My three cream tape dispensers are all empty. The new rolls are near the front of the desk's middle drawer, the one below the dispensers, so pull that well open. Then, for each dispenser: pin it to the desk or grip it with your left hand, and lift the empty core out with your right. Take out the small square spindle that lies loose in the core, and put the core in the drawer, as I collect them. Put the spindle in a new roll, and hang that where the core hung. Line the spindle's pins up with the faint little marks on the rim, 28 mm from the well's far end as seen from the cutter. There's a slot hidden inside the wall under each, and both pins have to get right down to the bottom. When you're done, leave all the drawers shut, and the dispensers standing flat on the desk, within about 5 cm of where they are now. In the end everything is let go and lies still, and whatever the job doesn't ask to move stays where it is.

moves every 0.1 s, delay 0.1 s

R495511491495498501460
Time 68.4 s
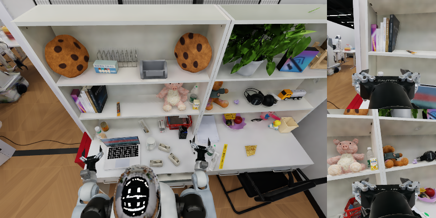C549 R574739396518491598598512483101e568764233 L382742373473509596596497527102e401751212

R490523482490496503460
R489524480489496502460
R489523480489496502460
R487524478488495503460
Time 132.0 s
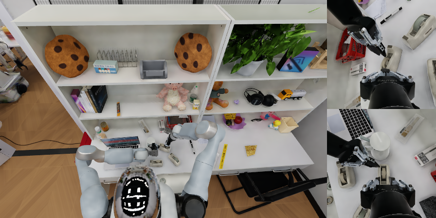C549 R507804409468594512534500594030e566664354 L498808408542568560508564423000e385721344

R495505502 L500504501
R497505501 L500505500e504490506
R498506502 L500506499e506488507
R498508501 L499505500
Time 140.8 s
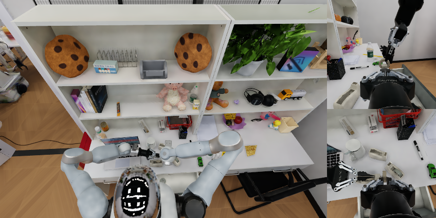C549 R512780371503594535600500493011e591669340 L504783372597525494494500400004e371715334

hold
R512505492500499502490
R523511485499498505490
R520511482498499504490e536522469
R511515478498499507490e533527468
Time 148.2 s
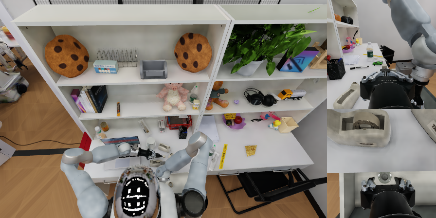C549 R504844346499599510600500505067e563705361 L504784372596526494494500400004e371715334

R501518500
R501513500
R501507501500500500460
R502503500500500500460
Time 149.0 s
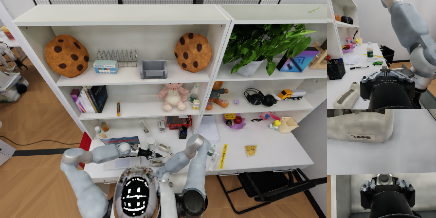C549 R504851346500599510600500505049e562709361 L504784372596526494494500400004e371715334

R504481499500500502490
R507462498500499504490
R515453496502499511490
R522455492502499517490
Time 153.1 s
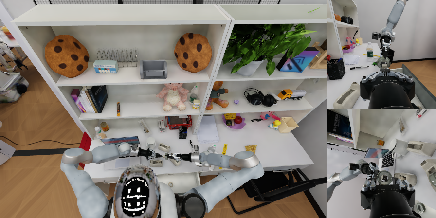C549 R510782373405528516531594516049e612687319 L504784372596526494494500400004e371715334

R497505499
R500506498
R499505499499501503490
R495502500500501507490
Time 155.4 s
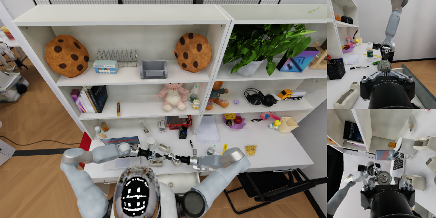C549 R506784373402504517507598517063e606699331 L504784372596526494494500400004e371715334

R498497498
R498497499
R510497498500500499500
R522497497499501496500
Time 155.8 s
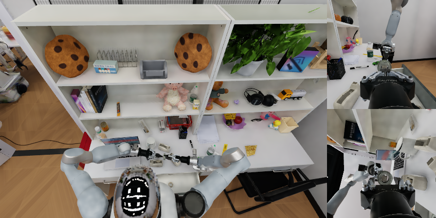C549 R506783373401504516507598518063e606698330 L504784372596526494494500400004e371715334

R519497498499503489470
R508495498499504484471
R501488497499504483479
R501487497499504482494
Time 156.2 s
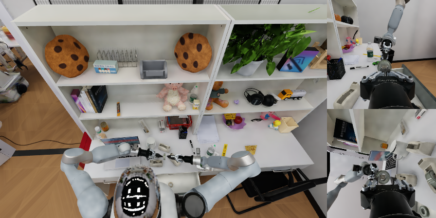C549 R512783373405522521526595516037e612690320 L504784372596526494494500400004e371715334

R500486497500504483500
R498486497500504483500
R497488496500504483500
R496486496500503483500
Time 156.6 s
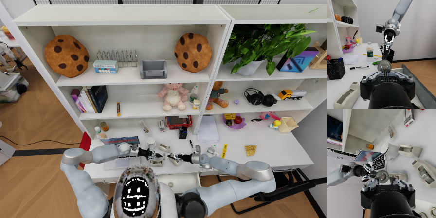C549 R514781372416548526552584513035e618682303 L504784372596526494494500400004e371715334

R495487496500503483500
R494488497500503483500
R493490496499503482500
R493491495499503482500
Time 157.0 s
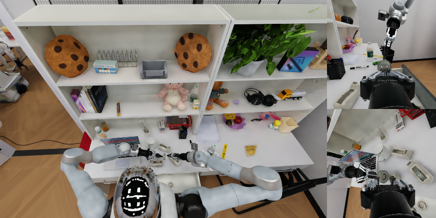C549 R514778372433568531573568508035e619677297 L504784372596526494494500400004e371715334

R490490496500503482500e483466527
R490491495500503481500
R488492494500502481500
R488494494499501481500
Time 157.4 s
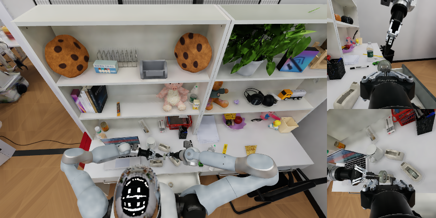C549 R512775371457583535589546501035e610663308 L504784372596526494494500400004e371715334

R489496495499502481500e465478546
R489496497500502481500e477508546
R486500496499502482500
R483504497499503483500
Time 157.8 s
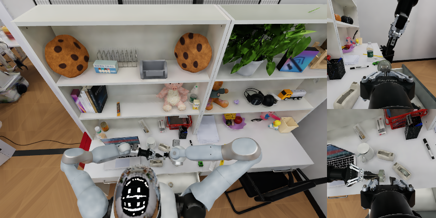C549 R511773370485592536598518496035e597657326 L504784372596526494494500400004e371715334

R486508500499502490500e480536544
R488510501499500496500
R497509503
R498508503500500498500e497520511
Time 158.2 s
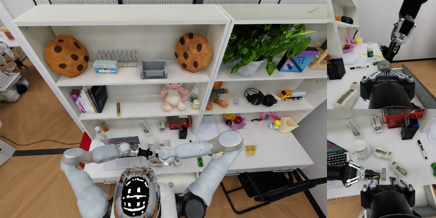C549 R507776369498594535600504494035e590668341 L504784372596526494494500400004e371715334

R500508503500501497500e499524511
R497508501499501498500
R497507502500501498500
R499504502
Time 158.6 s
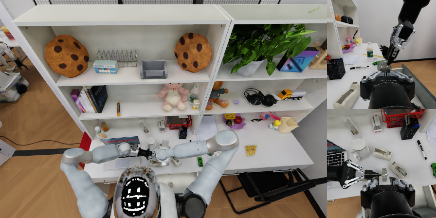C549 R506779370502593535600501493035e588674345 L504784372596526494494500400004e371715334

R500502501500500499465e501510503
R501501501499500499465e503510501
R499501500499500500476
R499501500500501501485
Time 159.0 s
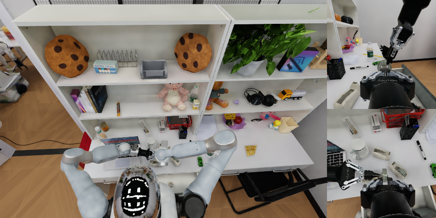C549 R506780370503593535600499493015e587676346 L504784372596526494494500400004e371715334

R500501500500500501485
R500500500500500500485
hold
hold
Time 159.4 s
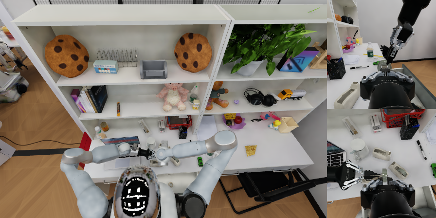C549 R506780371503593535600500493015e588676346 L504784372596526494494500400004e371715334

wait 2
L501500500
L502500500
L502500500500500500514
L502499500500500500507
L501499500500500500505
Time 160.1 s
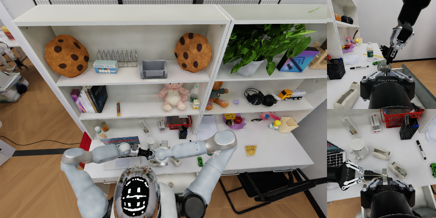C549 R506780370503593535600499493015e588676346 L505784372596526494494500400008e371715334

hold
hold
hold
L485503502
L470504504500499502500
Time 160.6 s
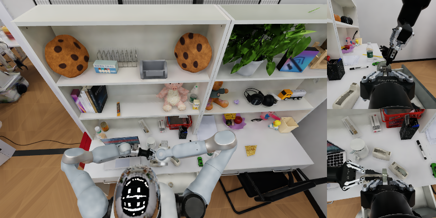C549 R506780370503594535600499493015e588677346 L504783372597525494493500400011e370714334

Re503509500 L463505506
R501502506500494500490e509510495 L465509504501498504489
R501504510499488500490 L466515502501496507489
R505505513500489500490 L469516501500496508495e483498479
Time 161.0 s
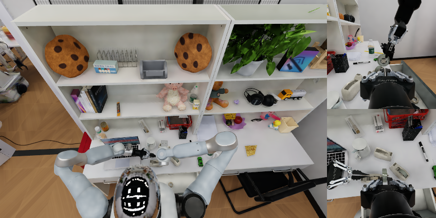C549 R506780372500594535600500499015e590679345 L491786373595530496496500400003e365712328

R506504514500489500490 L470516499500496508500e484499479
R506504514500488499490 L469516501500496508500
R505503515500489499490 L470516500500496507500
R505504516500488499490 L476521501500497506500
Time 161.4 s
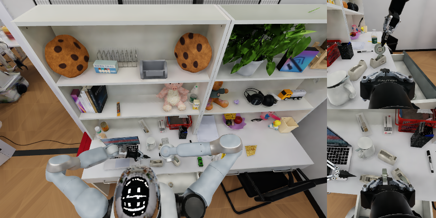C549 R506782376494594534598500517015e594679341 L478793373591540502502500400000e359710321

R506505518501486499490e512507489 L480530500500497506500
R507504514500490499490e510507491 L486526500500497505500
R506505514499489500490 L493514498e498507495
R504505519500484500490 L498504499e499505496
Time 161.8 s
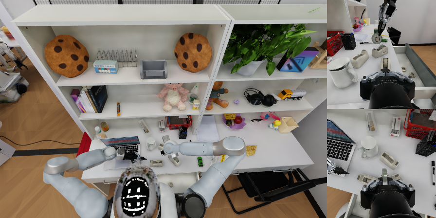C549 R507784382488594532593500536015e598680338 L472801373588547505506500400000e358711318

R508507522500483499490
R508508520500483499490e500489497
R508507521500483499490e496484499
R511506522500482498490
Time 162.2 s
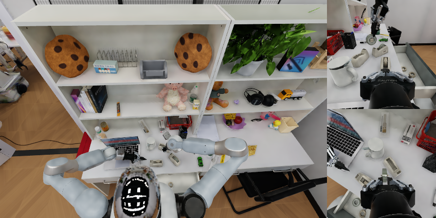C549 R507786389479594528581501559015e599679336 L472802373588547506506500400000e357712317

R510506523500483499490
R509507523500483499490e490485506
R510507522501483498490
R510506524501483499490
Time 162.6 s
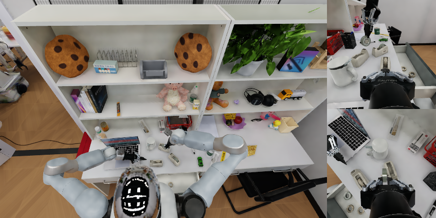C549 R508788397473594521561500579015e596675338 L472802373588547506506500400000e357712317

R508507522500483499490e479482514
R508508523500483499490e472478517
R510511517501489498490
R510514512501497498490
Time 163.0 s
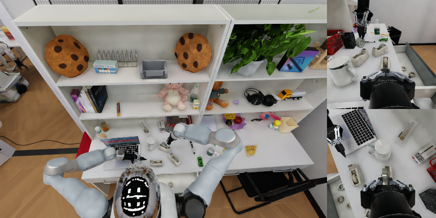C549 R509790404468594513540501592015e588669343 L472802373588547506506500400000e357712317

R504515503500498499490e486495509
R502512502e485492509
R505509503501498499490
R504508504
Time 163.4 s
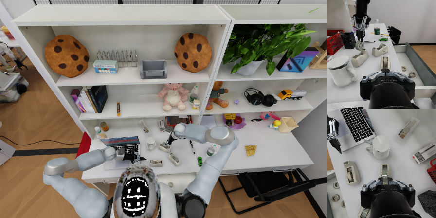C549 R510795406468594513537500593015e583667346 L472802373588547506506500400000e357712317

R503509503
R502510502500499499490e489498507
R502508502e488495507
R503504502
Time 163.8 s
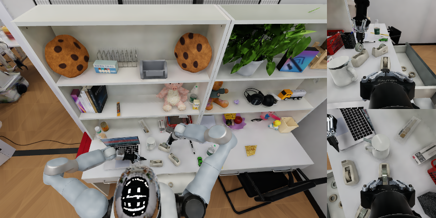C549 R510798406468594512535500594015e581668347 L472802373588547506506500400000e357712317

R503501502
hold
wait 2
R491500506
R481500510500499500490
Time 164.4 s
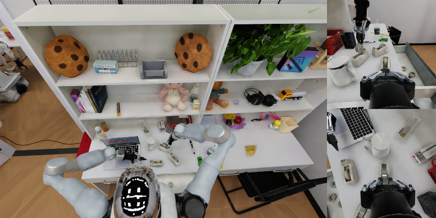C549 R510798407468594512535500594015e579667348 L472802373588547506506500400000e357712317

R484500507
R494504503
R499509501e491501505
R498512499e490502506
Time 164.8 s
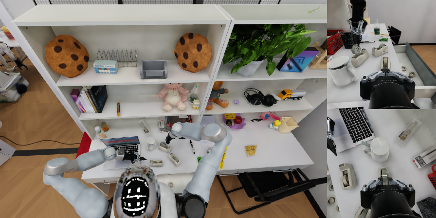C549 R506799409468594512534500594015e576668351 L472802373588547506506500400000e357712317

R500513499
R501513499
R500513499
R501508499
